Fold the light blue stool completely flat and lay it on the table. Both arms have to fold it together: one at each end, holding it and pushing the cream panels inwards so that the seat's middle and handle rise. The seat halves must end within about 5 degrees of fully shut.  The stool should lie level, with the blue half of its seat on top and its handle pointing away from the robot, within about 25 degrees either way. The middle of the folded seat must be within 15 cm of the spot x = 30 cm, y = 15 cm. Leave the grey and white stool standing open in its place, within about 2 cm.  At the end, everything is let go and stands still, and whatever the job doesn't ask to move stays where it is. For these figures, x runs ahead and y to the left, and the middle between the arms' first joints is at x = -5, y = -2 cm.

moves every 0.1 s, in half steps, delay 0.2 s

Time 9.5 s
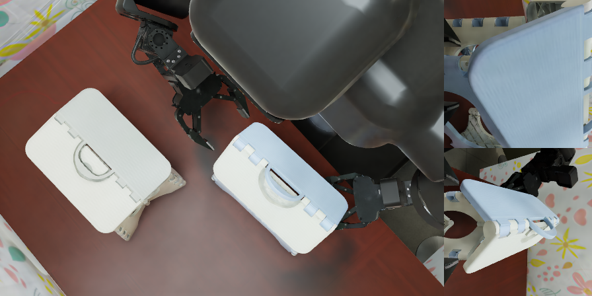C579 R505748304561546435427500431080e498691416 L544769274407536491490499599062e630681298

R518472483502496504500 L497496498491458511500
R522482484 L498498496491460511500
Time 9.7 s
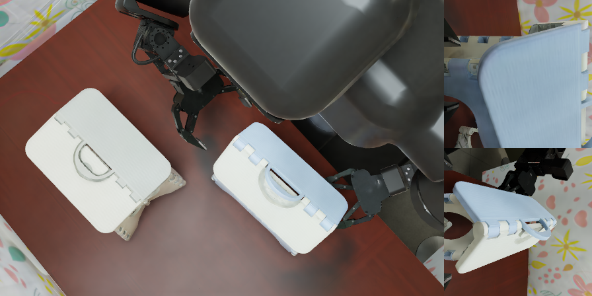C579 R506744304560550438428500430106e498690417 L545769272411530465464503593062e625683305

R521490483500496500500 L501498488490458513500e450538519
R520496480 L501502486490462510500e456538504
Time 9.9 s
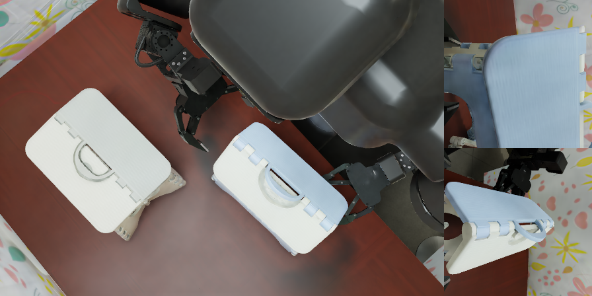C579 R508742302560551439429500430108e498690416 L546769272416526452451504587062e620686308

R521496479499496502500 L494500495491470508500
R523496480 L495498496495478506460
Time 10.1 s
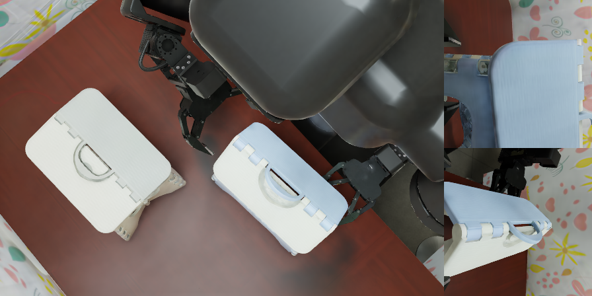C579 R509742301561552440430500429108e498691415 L547769271424521439438505578062e615690310

R522498481 L499498492496486505460
R517498485 L496496495498494503460e504512478
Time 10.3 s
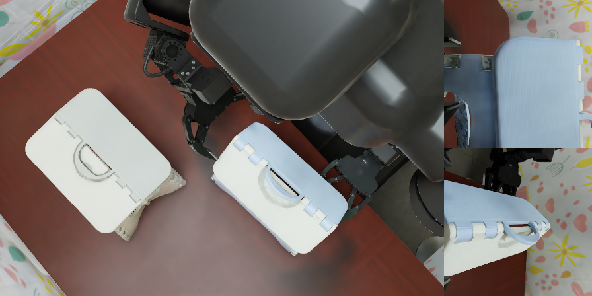C579 R511742299561552440430500428108e498693414 L547769271430518431431506572057e612693311

R511498489498498499500 L494496498498498503460e513508473
R505498494 L493496500499502502460
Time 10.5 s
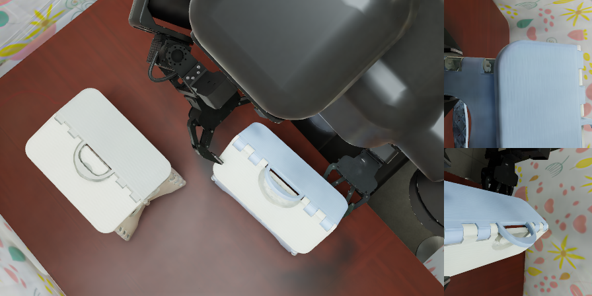C579 R513742297562552441431500428108e499694413 L547769270432517428428506569042e611694310

L493498500500500503460
L494496501
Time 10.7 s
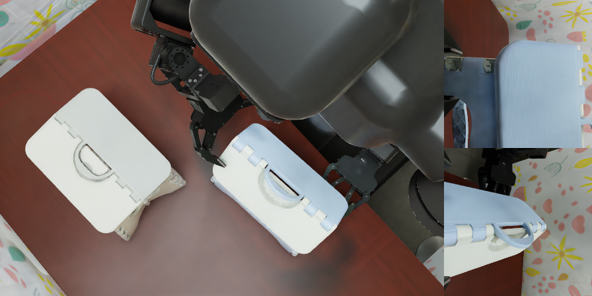C579 R514742296562551441431499428108e499695412 L547769270433516428428507569042e612694308

L497496500
hold
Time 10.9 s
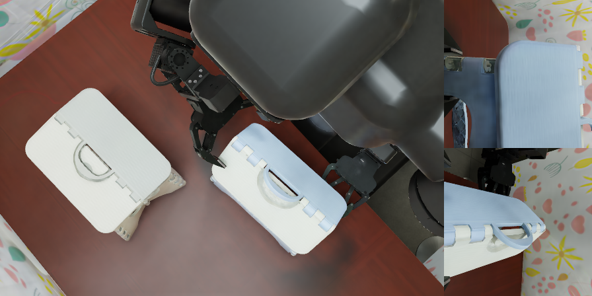C579 R514742296562551441431499427108e499695412 L547769270432516428428506569042e612694308

hold
hold
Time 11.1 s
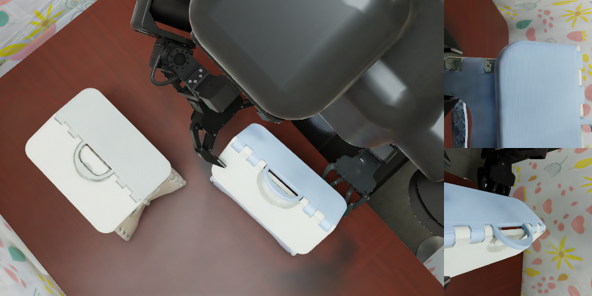C579 R514742296562551441431499427108e499695412 L547769270433516428428506569042e612694308

hold
hold
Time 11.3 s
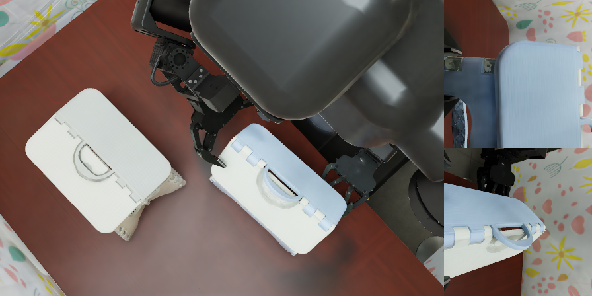C579 R514742296562551441431499427108e499695412 L547769270433516428428506569042e612694308

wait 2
R499500502500500500468
R499500504500500500468
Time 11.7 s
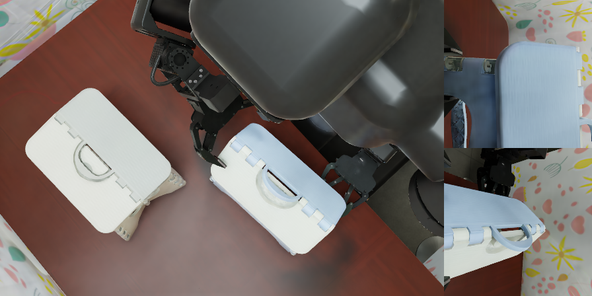C579 R514742296562551441431499427108e499695412 L546769270433516428428506569042e612694308

R498500509500500500464 Le513502477
R502506517504498498480 Le518504471
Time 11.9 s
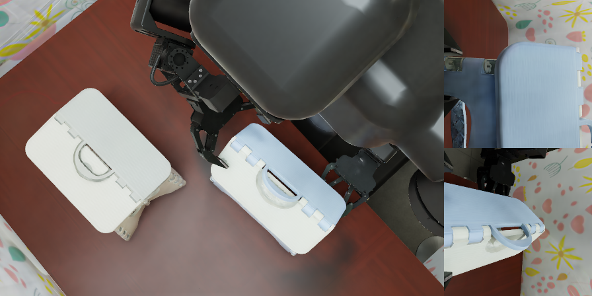C579 R514741296562551440431499427102e499695412 L546769270433516428428506569043e612694308

R504506521504498498478 L494500501
R504504521503500500484
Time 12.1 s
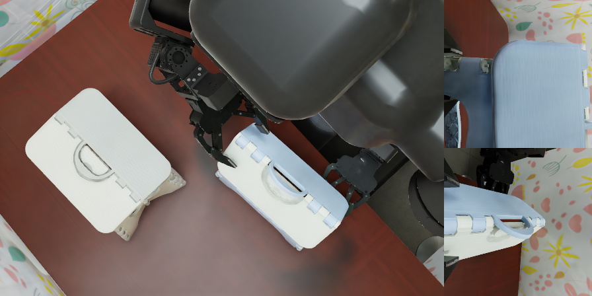C579 R514740296562550440431498427073e499694412 L547769270433516427427506568042e613695306

R509502524502500501477
R512498527502500501484 L503502500e519504462
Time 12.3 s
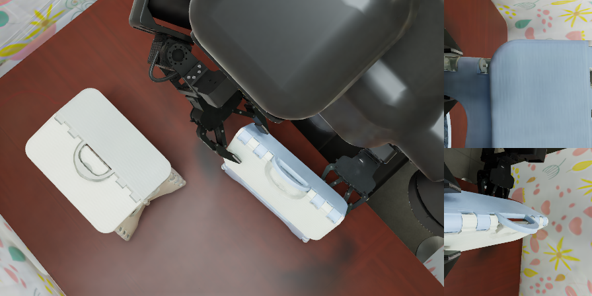C579 R514740297563550441432499427065e499694413 L546769270432515428428506569041e614695305

R517496528502500501479 L504502498500500497514e520506455
R516496525500500500483 L500502500500502500507
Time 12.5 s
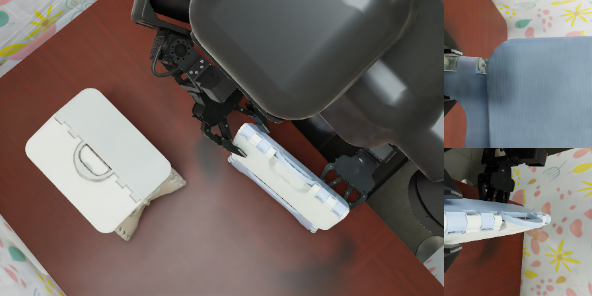C579 R515740300563551441432499427051e499691415 L546768270433515428427505569040e614695304

R513496520500500500460 L504502501500500500506
R507496513500500500464 L506504499
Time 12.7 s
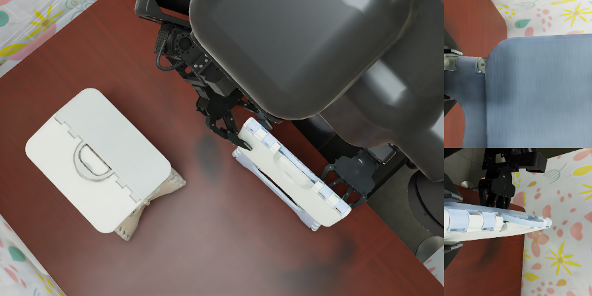C579 R517740303563551441432499427041e500689417 L546768270432515428428505569044e616696300

R502496507500500500465 L506502499500500497460e511502473
R502496501500500500465 L502500501501500498460e509502475
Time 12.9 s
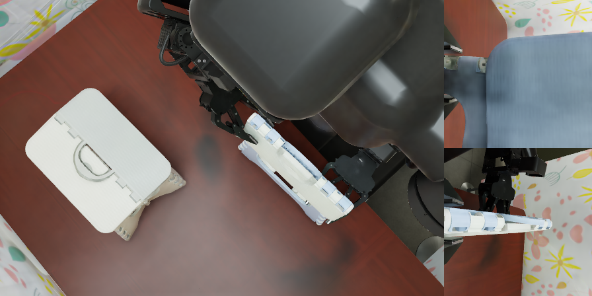C579 R518740304563551441432500427036e500687419 L546769270432515428428505569048e616696300

L502500494500498500461
L504500495500498500461
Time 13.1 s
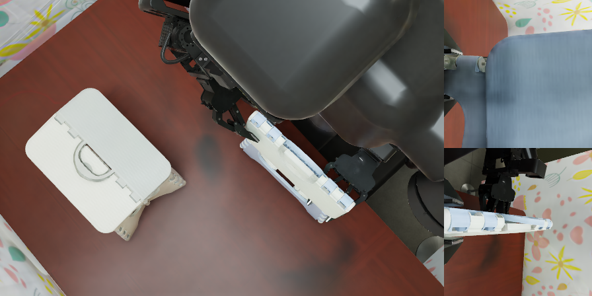C579 R519740305563551441432500427036e500687419 L546769271432516429428506570040e616696299

L504502495500498500461
L505502496
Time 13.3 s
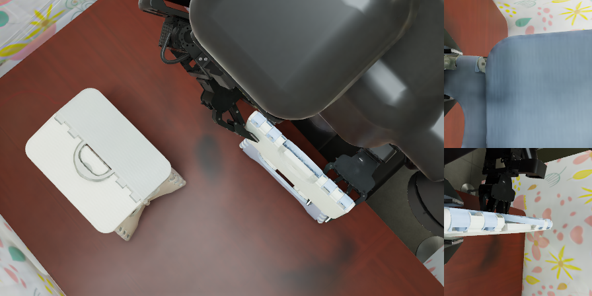C579 R519740305563551441432500427036e500687419 L546769271432516429429505570040e617696297

L502502497
L502502497
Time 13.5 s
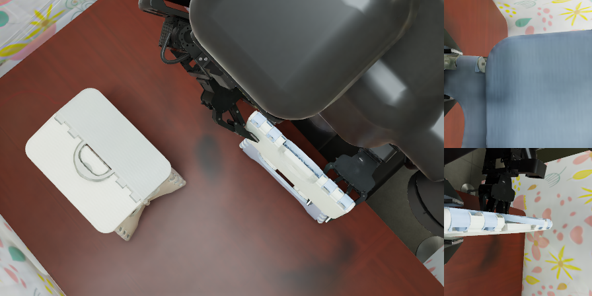C579 R519740305563551441432500427036e500687419 L546769271432516429428505570040e617696297

L502502497
L502502497
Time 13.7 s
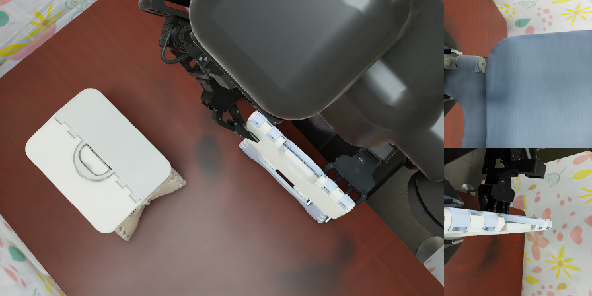C579 R519739305563551441432500427036e500687419 L546769271432515429428505570040e617696297

L502502497
L502502497
L502502497
L502502497
L502502497
L502502497
L502502497
L502502497
R495500504500500500540 L502502497
R490498507500500500540 L502500497
R476496522499500502535 L501494498
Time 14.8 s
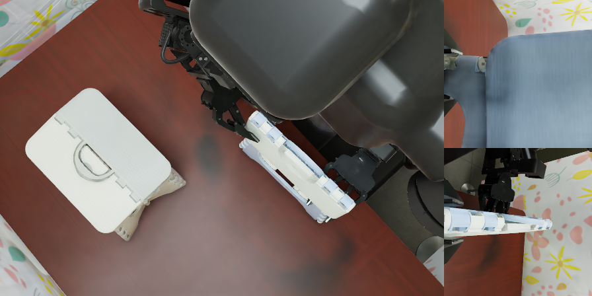C579 R519739305563551441432500427036e500686419 L546768271432515428428505569040e617696297

R467496533500502500516 L496488505e515494484
R462498536 L492486501e520490480
